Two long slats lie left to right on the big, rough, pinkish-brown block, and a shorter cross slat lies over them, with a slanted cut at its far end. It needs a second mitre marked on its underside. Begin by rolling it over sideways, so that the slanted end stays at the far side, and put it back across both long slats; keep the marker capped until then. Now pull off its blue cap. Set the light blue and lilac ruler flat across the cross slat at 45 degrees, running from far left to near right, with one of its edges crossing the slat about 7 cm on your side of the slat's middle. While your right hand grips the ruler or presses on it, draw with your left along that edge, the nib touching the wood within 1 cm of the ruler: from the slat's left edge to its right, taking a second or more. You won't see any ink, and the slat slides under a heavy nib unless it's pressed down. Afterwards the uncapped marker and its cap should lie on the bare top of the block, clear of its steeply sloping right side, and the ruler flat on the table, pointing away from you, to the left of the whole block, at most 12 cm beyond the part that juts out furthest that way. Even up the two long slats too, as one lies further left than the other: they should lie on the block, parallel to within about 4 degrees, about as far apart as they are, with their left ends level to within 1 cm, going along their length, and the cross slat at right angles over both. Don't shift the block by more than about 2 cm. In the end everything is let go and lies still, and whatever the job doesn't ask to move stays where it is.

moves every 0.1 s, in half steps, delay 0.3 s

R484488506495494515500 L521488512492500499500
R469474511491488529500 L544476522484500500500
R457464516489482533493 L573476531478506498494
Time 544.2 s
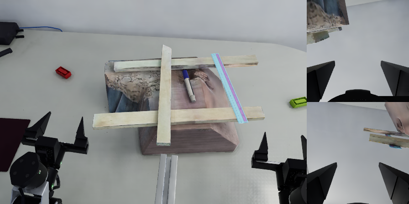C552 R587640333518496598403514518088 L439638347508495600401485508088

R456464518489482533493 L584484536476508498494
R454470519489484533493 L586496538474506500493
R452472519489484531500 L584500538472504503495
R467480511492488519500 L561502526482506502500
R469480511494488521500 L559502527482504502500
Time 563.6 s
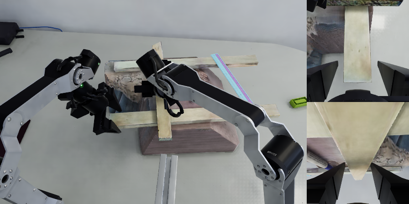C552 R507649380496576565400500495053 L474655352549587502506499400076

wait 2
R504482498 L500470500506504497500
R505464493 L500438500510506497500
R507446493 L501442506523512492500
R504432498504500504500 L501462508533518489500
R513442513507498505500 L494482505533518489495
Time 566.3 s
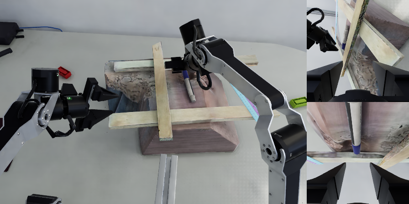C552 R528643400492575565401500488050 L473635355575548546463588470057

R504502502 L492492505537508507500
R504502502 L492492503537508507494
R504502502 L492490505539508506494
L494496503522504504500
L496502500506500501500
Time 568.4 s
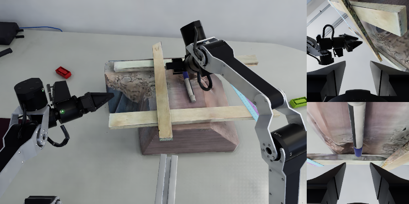C552 R528645400492576565401500488050 L470627357580519557450573547046

L494496505535504511500
L494496503533504511500
L494498505533504513500
L494498505535504513500
L492496505535502513500
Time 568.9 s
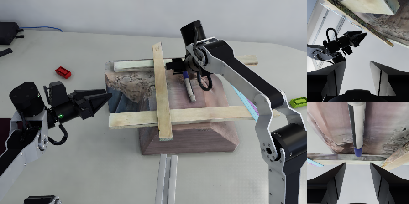C552 R528645400492576565401500488050 L469625357582507557447547570045

L492498505533502513500
L494498505533502513500
L493498507533502513500
L493498507533502513500
L493500507533500513500
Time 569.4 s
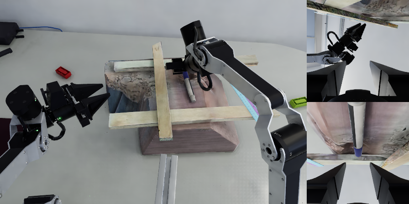C552 R528645400492576565401500488050 L468622357583499555445514582045

L493502507534500515500
L492508505534502515500
L492512505533502513500
L496514504525500510500
L498514504517498508500
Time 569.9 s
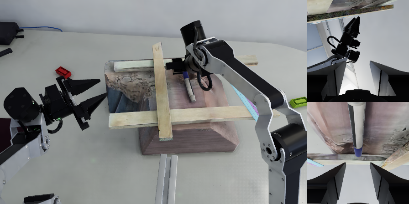C552 R528645400492576565401500488050 L466621358585492552447479582045

L498508502509500505500
L500504500
L500504502
hold
hold
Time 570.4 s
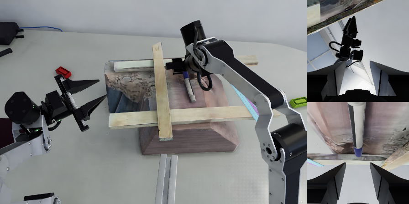C552 R528645400492576565401500488050 L466623359586489550450461577045

hold
hold
R498524500500498500495
R498550498500496500495
R501552494498498500493
R503536494498500500495
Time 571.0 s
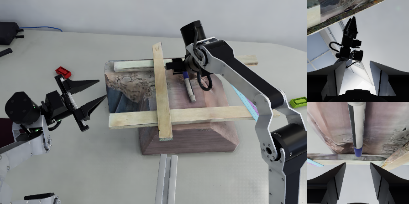C552 R528645401492576565401500488049 L466623359586489550450461577045

R502512500500500500460
R500502500502500500460
R500498500502500500475
R500496498500500500484
R500496498500500500484
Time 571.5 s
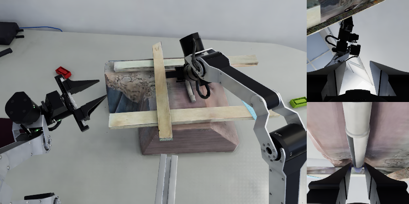C552 R528654400491576564401500486017 L466623359586489550450461577045

R500496500500500500484
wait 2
R498466500500500502490 L514490503508504501500
R498436498499502506490 L527482505516510500500
R496432504501502508490 L527484505514510501500
R492438505496506518490 L533486511516510502500
R492450499489510527490 L543484512520512502500
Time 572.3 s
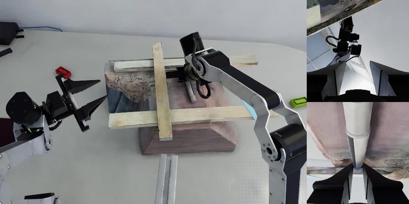C552 R529653399491577563401500486017 L467623359587488548452458577045

R490454497485512530490 L552486515522516502500
R487462495485512532490 L552490515522516504500
R485464493485510532490 L552492517522514504500
R487466491483510532490 L552490517524514502500
R487466491483512532490 L554492515524516502500
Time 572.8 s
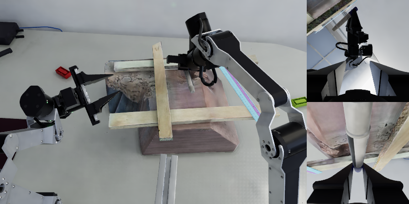C552 R526641397480581555402480493017 L477620361592483536461444573045

R485466489485512530490 L554494517522516502500
R483468488485512530490 L554496515522516502500
R483470488483510532490 L554496515522516504500
R485472487483510530490 L551500513522514504500
R489476491486510525490 L547500512520514502500
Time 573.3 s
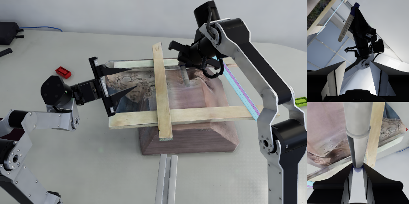C552 R521635393463581544411455508017 L488618364596480521470428563045

R491480493492508519490 L535502509514512503500
R491484493492506517490 L529502505512510503500
R491484489492506517490 L524502504510508501500
R493490491491506515490 L522502504510508501500
R495494490491506513490 L520504504508506501500
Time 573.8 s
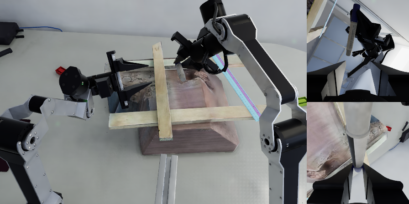C552 R517631389448577537424439521017 L498618367597479509478418553045

R497496494495504511490 L514502503506504501500
R498500496497504508490 L514502501506506501500
R497500494495504509490 L514504501508506501500
R497502492493504511490 L516506502508506501500
R500500496495504509490 L512504501504506502500
